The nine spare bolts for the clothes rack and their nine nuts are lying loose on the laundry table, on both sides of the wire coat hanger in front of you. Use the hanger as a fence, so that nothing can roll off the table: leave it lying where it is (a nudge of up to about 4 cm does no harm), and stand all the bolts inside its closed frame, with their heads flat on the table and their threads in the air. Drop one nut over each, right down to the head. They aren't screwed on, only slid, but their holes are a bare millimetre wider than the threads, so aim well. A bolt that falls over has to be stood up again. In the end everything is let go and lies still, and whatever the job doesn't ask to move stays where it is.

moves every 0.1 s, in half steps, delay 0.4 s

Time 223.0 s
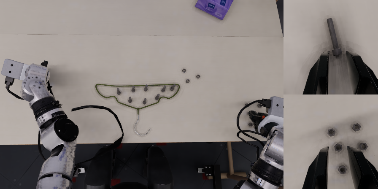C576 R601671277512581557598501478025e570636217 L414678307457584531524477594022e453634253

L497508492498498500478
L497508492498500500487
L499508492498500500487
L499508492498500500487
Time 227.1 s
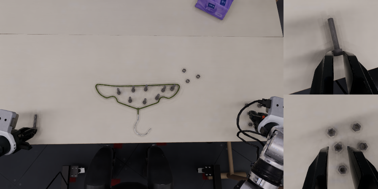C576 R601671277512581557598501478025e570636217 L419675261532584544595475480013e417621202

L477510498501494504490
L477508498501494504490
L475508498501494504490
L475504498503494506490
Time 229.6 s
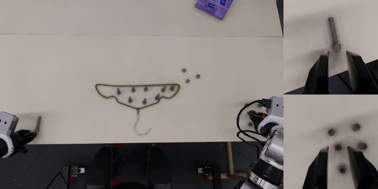C576 R601671277512581557598501478025e570636217 L418674259533585540594477473022e416619202

L488490502459494521500
L487494496457494521500
L488500490455494521500
L487506484453494522500
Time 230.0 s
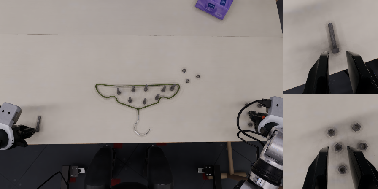C576 R601671277512581557598501478025e570636217 L419670262526592529594482473022e415615210

L485512480451494524500
L479514481450494526500
L476514478463492520500
L475512482465492522500
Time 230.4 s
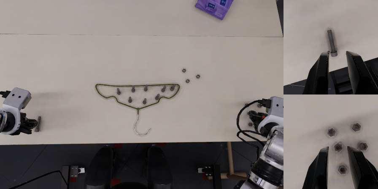C576 R601671277512581557598501478025e570636217 L422668266516598509595487473022e416611225

L482508489465494520500
L488502502476496516500
L480504491476494516500
L487504496480494513500
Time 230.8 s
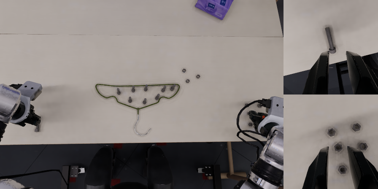C576 R601671277512581557598501478025e570636217 L422669266505599485596491474022e421611238

L493500507484496513500
L488502502487496510500
L488500502495494505500
L492500503
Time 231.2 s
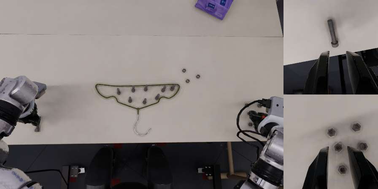C576 R601671277512581557598501478025e570636217 L422669266497595470596495474022e427610246

L497500507
L499500508
L499498508
L499498508
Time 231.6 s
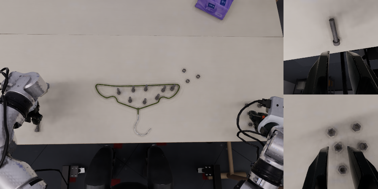C576 R601671277512581557598501478025e570636217 L421669266492592462597498474022e431610250

L499498508
L499498508
L499498508
L499498508
L497498509
L499498508
L499500506
L499500506
L499500506
L499500504
L499500504
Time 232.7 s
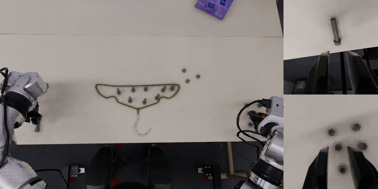C576 R601671277512581557598501478025e570636217 L421669266492592462597498475022e431610250

hold
hold
hold
hold
